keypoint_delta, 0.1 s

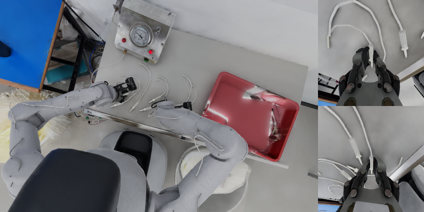R 70 1077 26, 14 99 2, 12 0 -99, 8. L -195 1080 134, 27 96 11, 40 0 -92, 9. Camera 1092, 0 100 6, 100 0 0

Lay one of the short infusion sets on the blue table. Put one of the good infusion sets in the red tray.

R500500500501501491499501507 L500500500496500509504500492
